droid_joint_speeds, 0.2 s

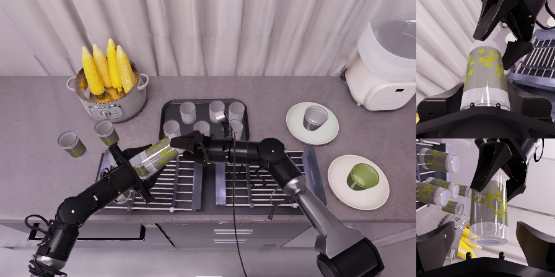R joints 27 97 -85 82 52 -10, 328 62 277, 19 96 -21, -13 24 96, 83. L joints -11 63 -55 -60 32 -84, 309 133 263, 71 -63 -30, -69 -54 -49, 59. Camera 10 -11 859, 51 1 -86, -1 -100 -1

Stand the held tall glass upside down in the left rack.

[0.19, 0.20, -0.20, 0.01, -0.19, 0.02, 0.01, 0.00, 0.00, 0.00, 0.00, 0.00, 0.00, 0.45]
